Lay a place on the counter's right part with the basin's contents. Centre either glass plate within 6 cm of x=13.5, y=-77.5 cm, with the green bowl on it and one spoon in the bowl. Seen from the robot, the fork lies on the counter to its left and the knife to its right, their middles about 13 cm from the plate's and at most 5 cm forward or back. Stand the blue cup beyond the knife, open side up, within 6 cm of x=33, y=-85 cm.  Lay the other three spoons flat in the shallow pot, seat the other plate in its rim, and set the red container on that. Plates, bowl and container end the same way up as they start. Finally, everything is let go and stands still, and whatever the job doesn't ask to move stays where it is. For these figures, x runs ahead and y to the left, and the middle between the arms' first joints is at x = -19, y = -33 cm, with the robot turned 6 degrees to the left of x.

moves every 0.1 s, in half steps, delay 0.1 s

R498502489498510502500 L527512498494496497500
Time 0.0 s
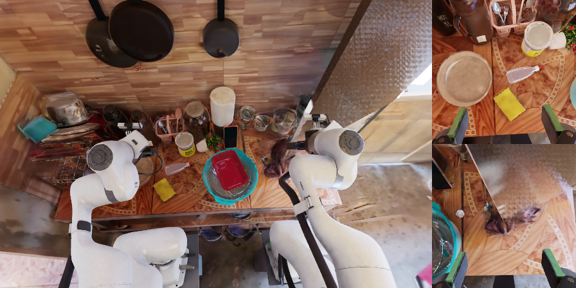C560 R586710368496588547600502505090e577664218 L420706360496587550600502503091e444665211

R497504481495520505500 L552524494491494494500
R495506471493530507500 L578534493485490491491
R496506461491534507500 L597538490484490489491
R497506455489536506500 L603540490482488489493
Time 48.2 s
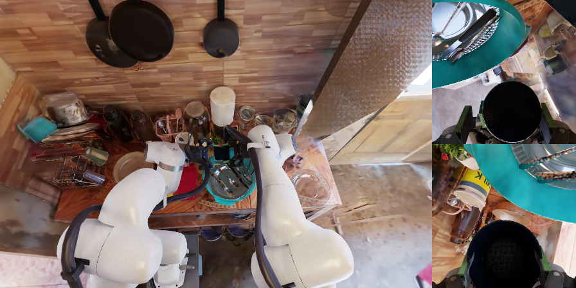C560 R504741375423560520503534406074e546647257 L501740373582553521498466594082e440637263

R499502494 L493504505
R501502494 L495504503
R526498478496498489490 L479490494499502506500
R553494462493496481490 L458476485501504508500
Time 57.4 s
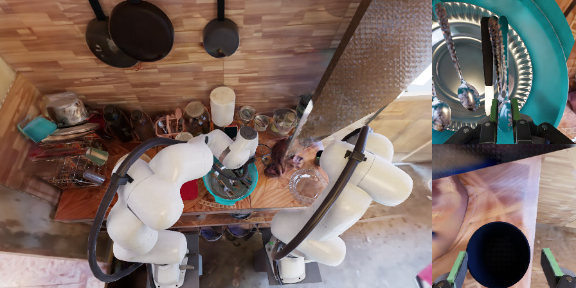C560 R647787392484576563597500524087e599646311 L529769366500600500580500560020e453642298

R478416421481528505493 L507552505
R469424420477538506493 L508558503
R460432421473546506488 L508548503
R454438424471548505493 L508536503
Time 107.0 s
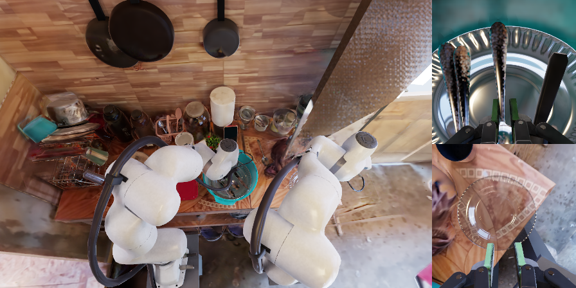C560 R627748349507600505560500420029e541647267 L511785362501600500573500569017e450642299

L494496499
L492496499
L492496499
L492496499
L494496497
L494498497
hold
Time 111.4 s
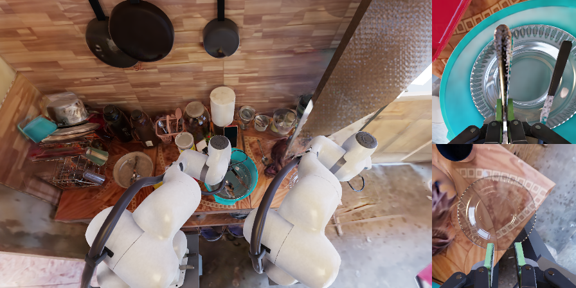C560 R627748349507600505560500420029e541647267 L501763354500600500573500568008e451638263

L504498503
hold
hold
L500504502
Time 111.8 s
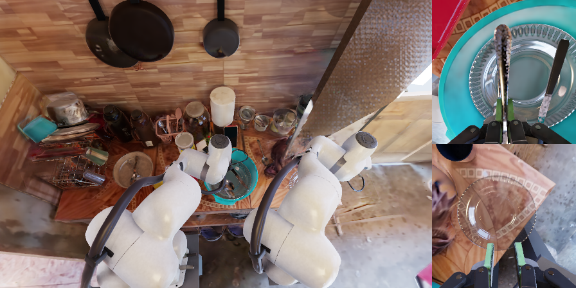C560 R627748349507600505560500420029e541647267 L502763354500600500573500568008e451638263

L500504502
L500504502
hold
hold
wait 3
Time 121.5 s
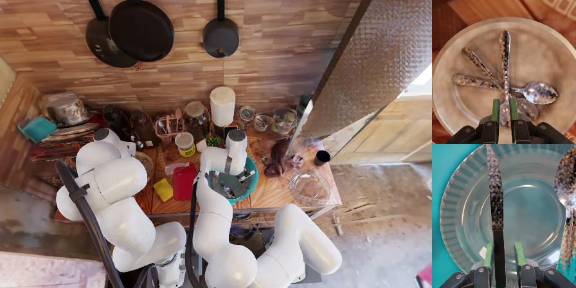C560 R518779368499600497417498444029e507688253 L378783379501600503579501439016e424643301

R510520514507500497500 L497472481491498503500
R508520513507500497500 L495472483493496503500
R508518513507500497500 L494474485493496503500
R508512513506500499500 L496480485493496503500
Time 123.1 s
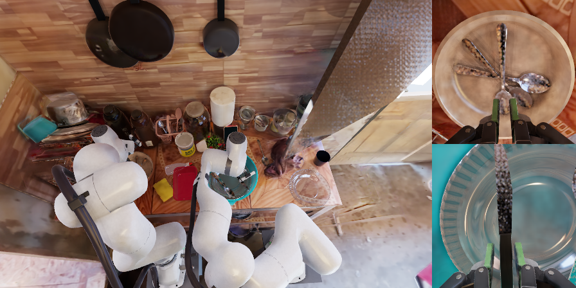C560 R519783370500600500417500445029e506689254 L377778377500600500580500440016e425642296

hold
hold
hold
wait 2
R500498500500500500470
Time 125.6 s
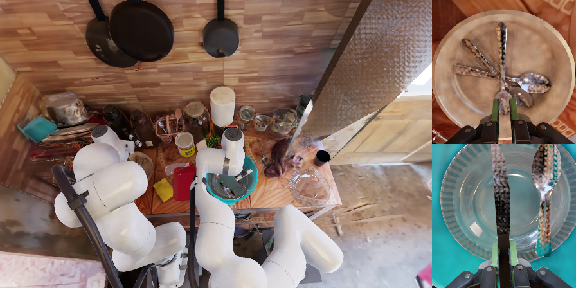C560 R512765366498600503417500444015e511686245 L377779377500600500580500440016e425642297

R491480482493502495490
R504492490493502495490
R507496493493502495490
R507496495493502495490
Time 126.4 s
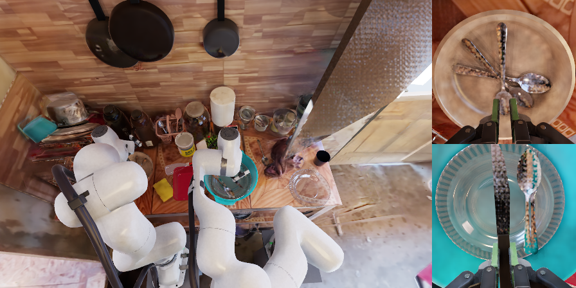C560 R510762363500600501417500444015e513685243 L377779377500600500580500440016e425642297

hold
hold
hold
hold
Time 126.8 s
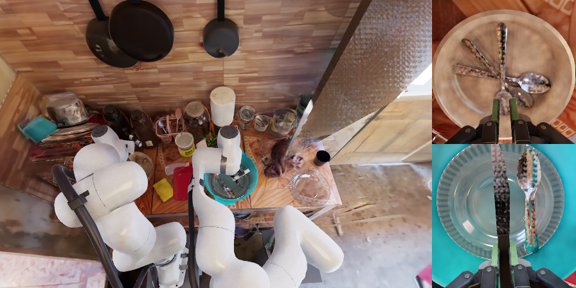C560 R510761363500600500417500444015e512685244 L377779377500600500580500440016e425642296

hold
R528494492500490500490 L522480500498502500500
R557486487500480500490 L543462497498504500500
R553488486500480500490 L543462497
R568488479500474502490 L561454488496508497500
R577488474500470502490 L575454476494512497500
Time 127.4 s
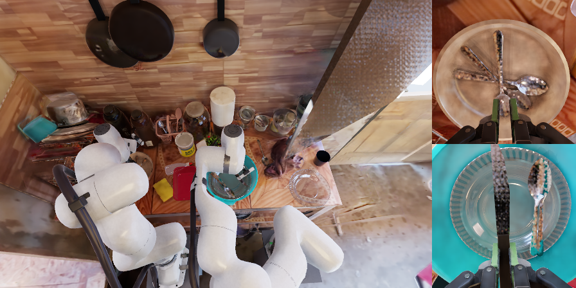C560 R515759363501600500420501440015e513684243 L381776379499600500578501437016e427641295

R590486468499464504490 L588452470492516499500
R572490471499470504490 L576460470494514499500
R574492471499470504490 L574466468492516499500
R578492472499466504490 L575472466492520499500
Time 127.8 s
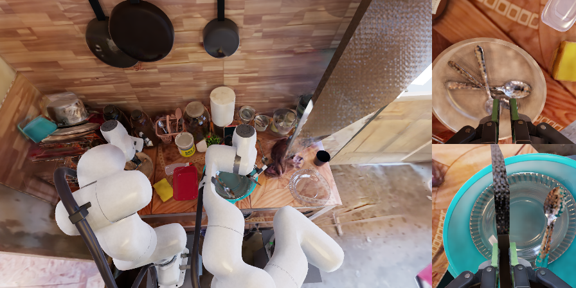C560 R527756361502600501429501430015e514683242 L390772378499600499572499430016e430639290

R590490470499462504490 L581474463490526498500
R571496475499470504490 L566478468492522499500
R575500478499468504490 L566476468492524499500
R579506478499466504490 L568476467490528498500
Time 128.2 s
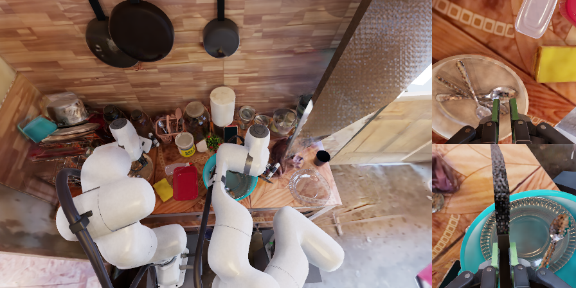C560 R538753358501600500440501420015e516681240 L400770376499600495564497423016e433638285

R591506478500460502490 L577476464490532500500
R571508485499470504490 L560478467492524501500
R575514490499468504490 L562478468492526501500
R582518495502466502490 L564476466490528498500
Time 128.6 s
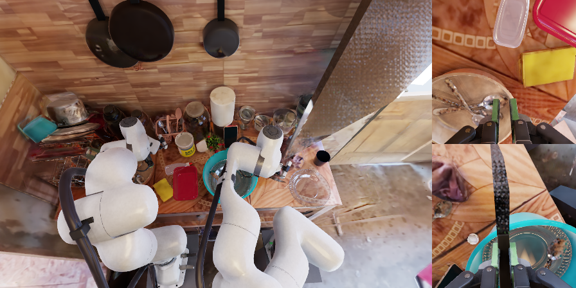C560 R549751355501600500452500412015e517680240 L410768374498600492553494415016e435637282

R596522497502460502490 L575474464490532498500
R575522500499470504490 L558478469492524499500
R577528502499470504490 L560478467492524499500
R580534505499466504490 L562478466490528498500
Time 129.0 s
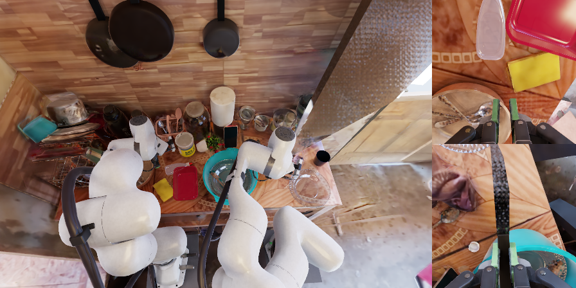C560 R560752354502600500465501406015e518677242 L419766372497599489541491409016e437637279

R594538505499462504490 L573476465490532500500
R575536502497470504490 L558478469492524501500
R576540504497470506490 L560478469492524501500
R578544507497466504490 L560478467490526498500
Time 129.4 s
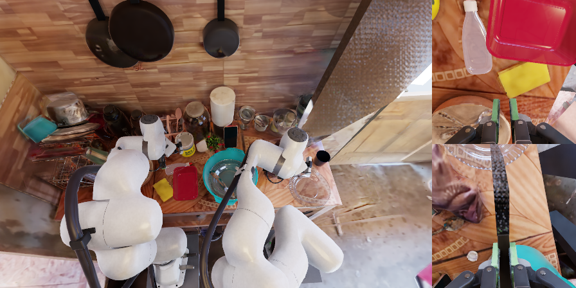C560 R571754355502600501478501402015e518672248 L429764370495599486529488405016e438637277

R590548509499462504490 L568476467490532498500
R572544506499468504490 L555478471492526499500
R574546506499468506490 L560478469492526499500
R578548507497466506490 L564476470490526498500
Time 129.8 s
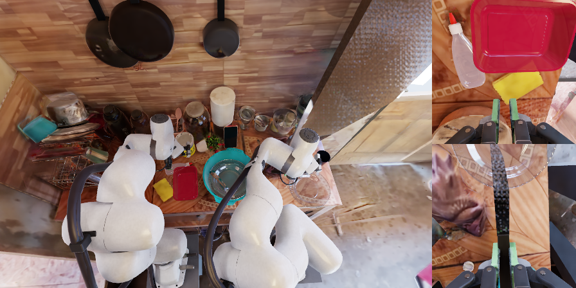C560 R583757356502600501492501400015e520665256 L437763367492598484515485402016e440637275

R588552506497462504490 L572476467488530498500
R572546506497468504490 L561478472490524498500
R572550506499468506490 L565478474490524496500
R574550506499466506490 L571478475490526496500
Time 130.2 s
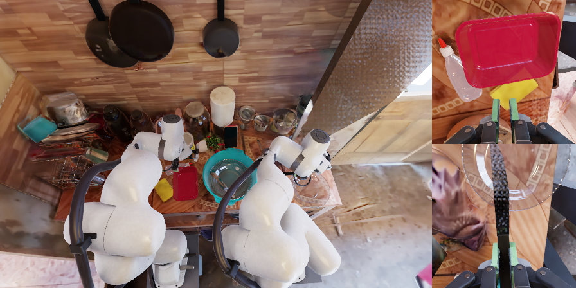C560 R594761357502600500506500400015e525658265 L446762365489598482502482402016e441637274

R584552510499462504490 L579476472488530496500
R565546509499468506490 L567478476490522496500
R565546511499466506490 L575480474488524496506
R567546513499462506490e597444577 L581484473488528496506
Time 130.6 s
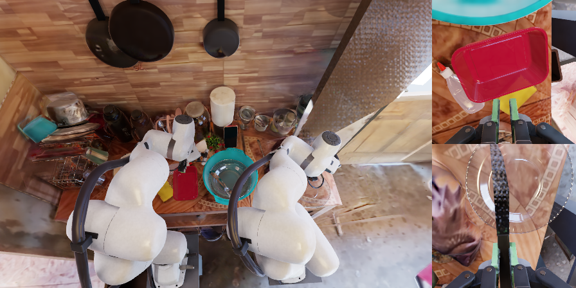C560 R606765356502600500520499402015e532651275 L455761362486597481489480403017e442637273

R573546514501460504490 L590486470487530496500
R571548512501458506490 L598490469487532496507
R567550509501456506490 L602494470484532497507
R561550510501456506490 L604498470482534497505
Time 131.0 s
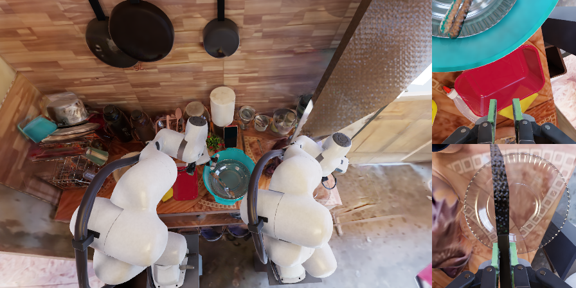C560 R617769356502600499536499407015e542645284 L467760359483597481474477406027e443637273

R555548509501456506490 L606502471482534497506
R549546508501456506490 L606504471482534497506
R544544505503456505490 L606504471482532497506
R527538506503466505490 L579500476484522497500
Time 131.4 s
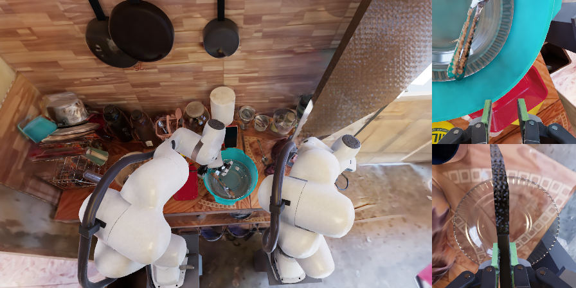C560 R627773356502600498553498415015e553641290 L481760356479596481457473414036e446637277

R524536504503466505490 L579500476484522497507
R522534502504464503490 L581500477484526497507
R526536500504460503490 L594502473482530499505
R518532501504468503490 L575500476484522499500
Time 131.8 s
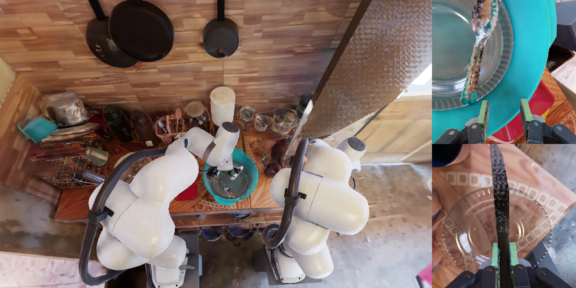C560 R632775355501600499565498424015e561640292 L493762353477595480446470421043e448638281

R518534501502466502490 L577500476486524500506
R520534499502462502490 L579500478486526502506
R525536498504458503490 L589500476486532502506
R516532501504468503490 L568500483488524502500
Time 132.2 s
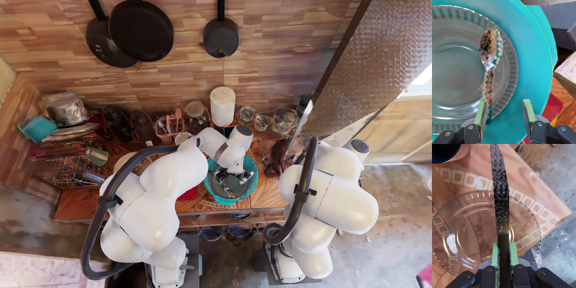C560 R636777353501600498575498434015e566639293 L504762349475595479436468430049e451639286

R522538500503462505490 L565500484487524504500
R529540497504452503490 L561500486487524504500
R537544494504444503490 L546498491489518504500
R542548493505440505490 L531496495491512503500
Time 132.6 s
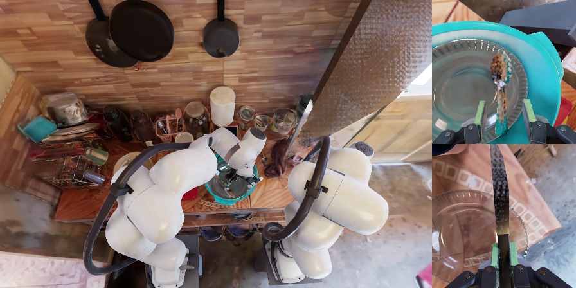C560 R641779350501600498585497448015e573638293 L514763347473594479429466439049e455641291

R542552493505438505490 L512496498493506503500
R541552495505436505490 L502494500493504503500
R539554496505438505490 L498492498495502503500
R536554500505438505490 L498490498495502503500
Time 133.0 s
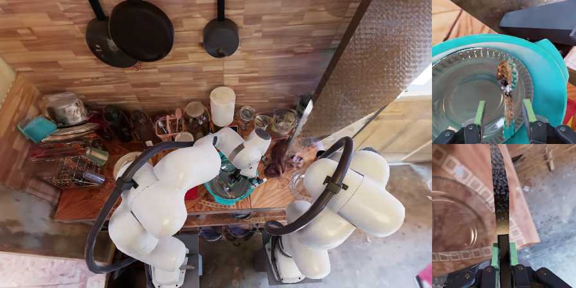C560 R649783346502600497596498473015e583638293 L517764346472594478427465442049e456642294

R525564506507450505490 L500492500
R514570512507460505490 L500496500
R501562518507472505490
R490562523507480505490
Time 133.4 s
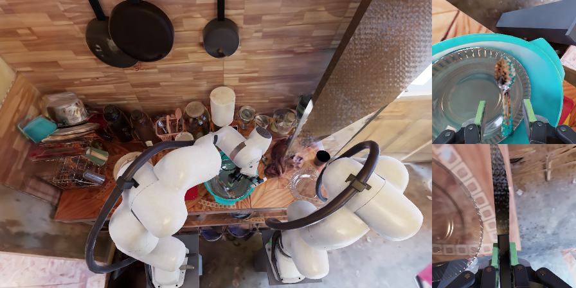C560 R655789343502600496600498494015e594640292 L517763346471593477427463443049e456642294

R488558526508486503490
R485556528508490503490
R481548529508494503490
R477544531508494503490
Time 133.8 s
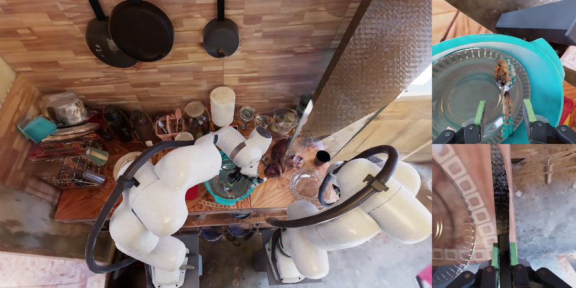C560 R657794342501600496600499499015e602642292 L517763346471593477427463443049e457642295

R476540533508494503490
R475538530508494503490
R475538530508494503490
R475540530508496503490
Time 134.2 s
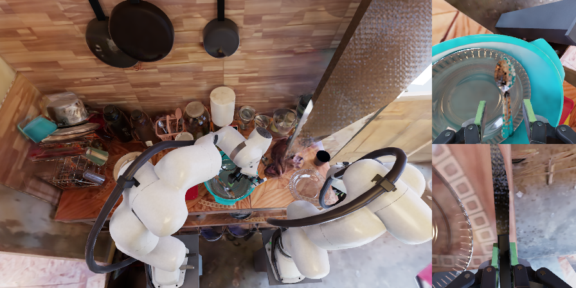C560 R657797342501600496600499499015e607643292 L517763346471593477427463443049e457642295

R475536530508496501490
R475532530508496501490
R473526530508494503490
R473522530508494503490
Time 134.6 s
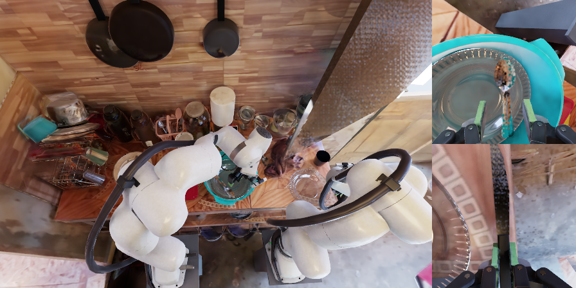C560 R657800342501600497600499499015e609644292 L517763346471593477427463443049e457642295

R475520530508494503490
R473518528508494503490
R476518522506494503490
R482512513
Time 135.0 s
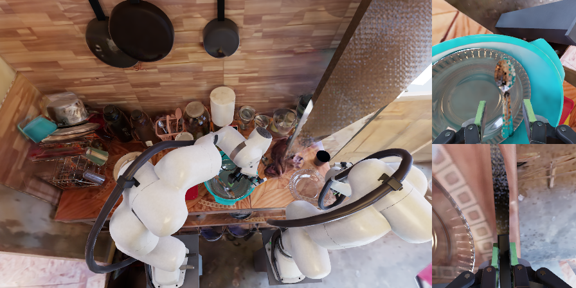C560 R656801345500600498600500500015e611645293 L517763346471593477427463443049e457642295

R491508505
hold
R501498496
R501496496
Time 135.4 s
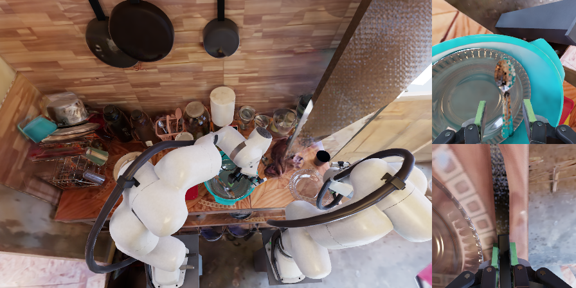C560 R654803346499600500600501502015e613646293 L517763346471593477427463443049e457642295

R501496496
R501496496
R501496496
R501496496
R501496496
R501496496
R501496496
R501496496500500498514 L491522492
R501496496500500498507 L482548487
R498472498500500498507 L473572479
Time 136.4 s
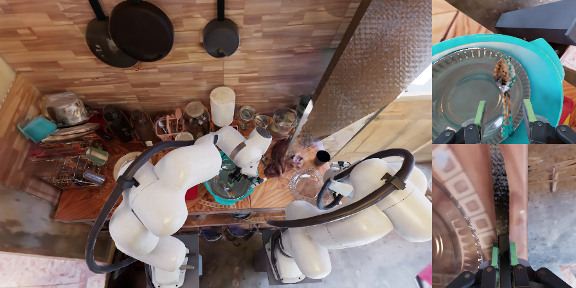C560 R654803346499600500600501502019e612646293 L517764346471593477427462443049e456642295

R498448498 L469588477502502498500
R500420498500506500500 L475582478
R501402494498510502500 L481572483
R500400488494512501500 L488558486
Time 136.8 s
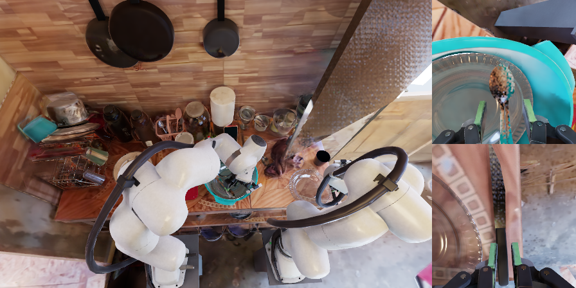C560 R655796347500600502600500500022e605643292 L512773343470593478426463444049e456642295

R502396488494520501492 L489552490
R502398490494526501492 L491550490
R501410492495528503495 L493548493
R504408499497530504494 L497538493
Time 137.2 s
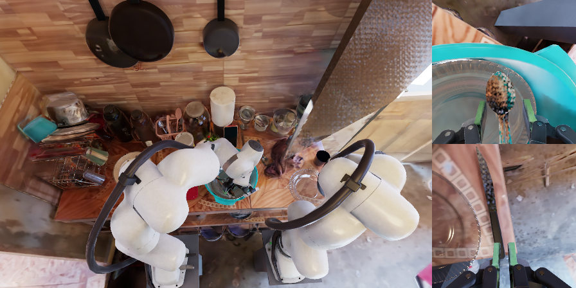C560 R658782346502600501599498489013e588639293 L510779342470593478425463445049e457643297

R505404507499534506494 L499528496
R504412513501532508500 L502520498
R504416513501532508495 L502516500
R502424514503530509495 L502516500
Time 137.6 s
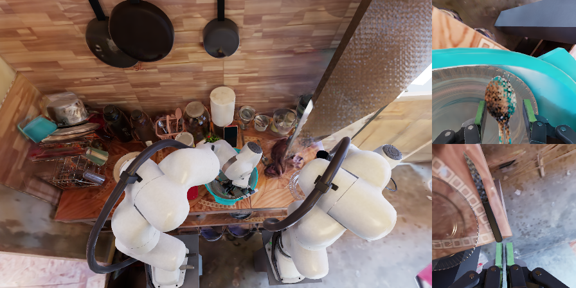C560 R660770344504600499597496475007e576638292 L510781341470593478425463445049e457643298

R500434514503528509500 L502516500
R497444516503524509500 L502514500
R495454515503520509500e491500490 L500512500
R493462515502516511500e497498491 L500506500
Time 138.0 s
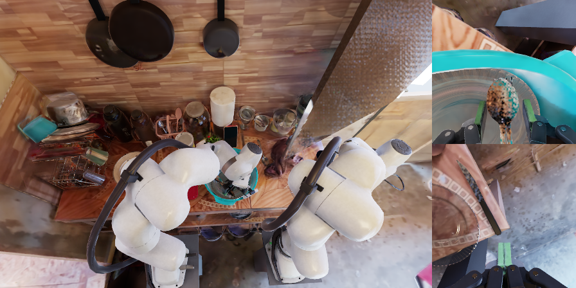C560 R662761344504600499593495463003e569638292 L510782341471593478426464444049e457644298

R491468517504514511490
R491472517502512511497
R489474518502512511498
R489474518502510511500
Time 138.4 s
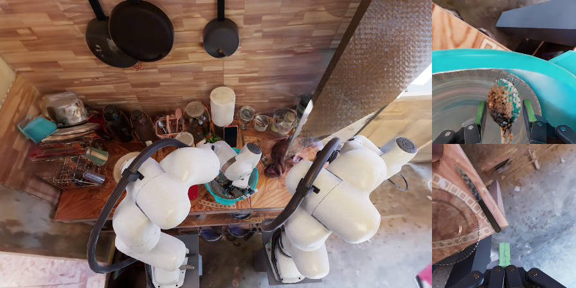C560 R663757344504600499590496457000e567638291 L510783341471593478426463443049e458644299

R489474518502510511500
R489480518502508511500
R487484518502506511500
R487490518502504511500
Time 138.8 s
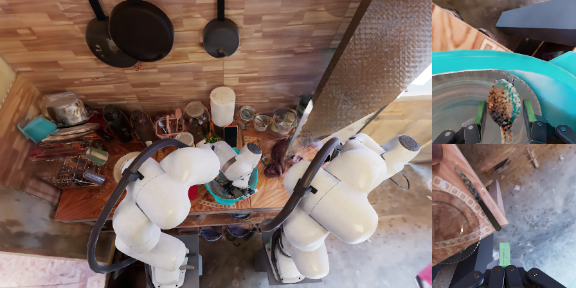C560 R664754344504600499589496454000e566638291 L510783341471593478426463444049e458644299

R487492518502504511500
R487494518502504511500
R487494518502502511500
R489494516503502509500
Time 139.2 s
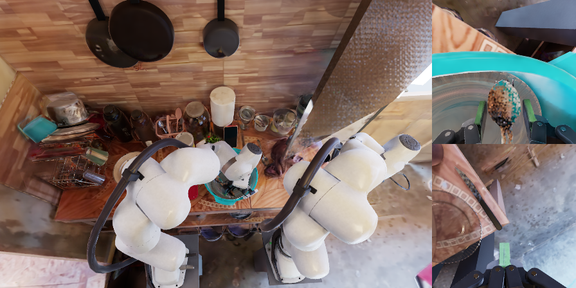C560 R663754344503600499588496454000e566639291 L510783341471593478426463444049e458644299

R493498515503502507500
R496502512
R499506508
R499508504
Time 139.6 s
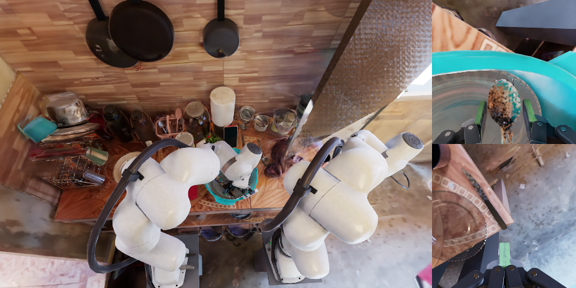C560 R662752346501600500588499453000e566638291 L510783341471593478426464443049e458644299

R500506502
hold
hold
hold
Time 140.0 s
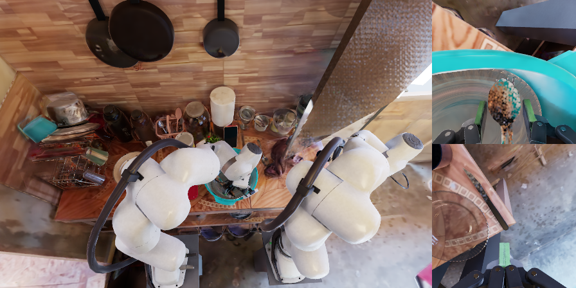C560 R662753346499600500588501453000e568638291 L510783341471593478426464443049e458644299

hold
hold
L500500500498500500460
L500500500498500500460
L500500500498500500460
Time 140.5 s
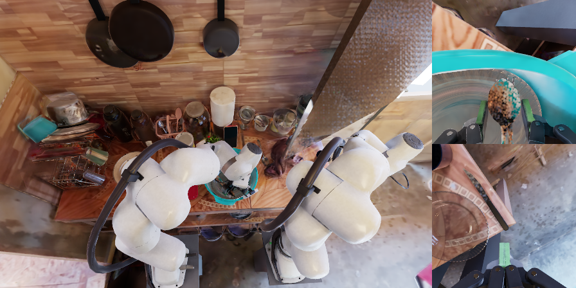C560 R662753346499600500588501453000e568638291 L510783341471593478426464443042e458644299

L500500498498500500461
L500500498498500500462
L500500498498500500462
hold
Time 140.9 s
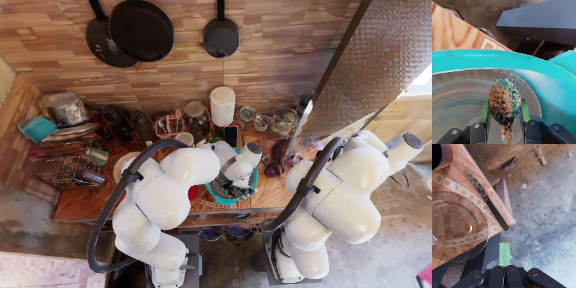C560 R662753346499600500588501453000e568638291 L510783341471593478426464443038e458644298

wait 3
L500480500
L500462500
L505440505506500491490
L509424508513500484490
L510418512520502475490
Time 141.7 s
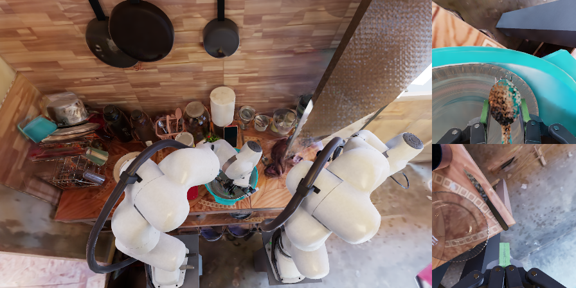C560 R662753346500600500588500453000e568638291 L511779342473594478426465442038e457643296

L506422511527502470490
L504432511532502465490
L502440511532502465490
L496452510529502468490
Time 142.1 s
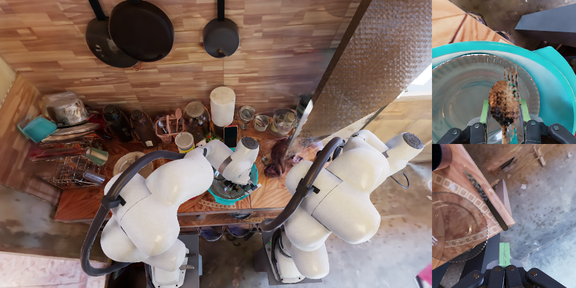C560 R662753346500600500588500453000e568638291 L516768344487598487423482439038e452639283

L492462511527502474490
L489478508519502483490
L489490504514502490490
L491498503509504495490
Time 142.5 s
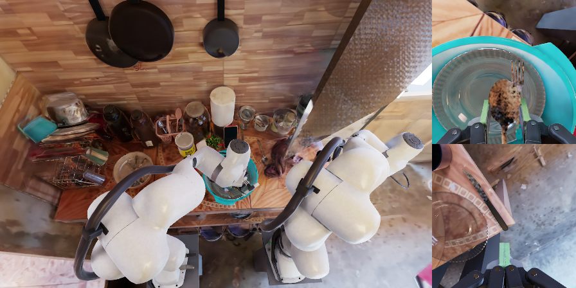C560 R662753346500600500588500453000e568638291 L516762345498600497422497438038e448637271

L496502501507504497490
L498504502505502497490
L498504502505502497490
L498502502
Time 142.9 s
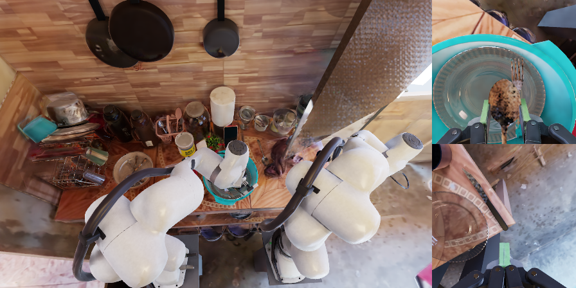C560 R662753346500600500588500453000e567638291 L516762345499600498421498439038e447637269

hold
hold
hold
hold
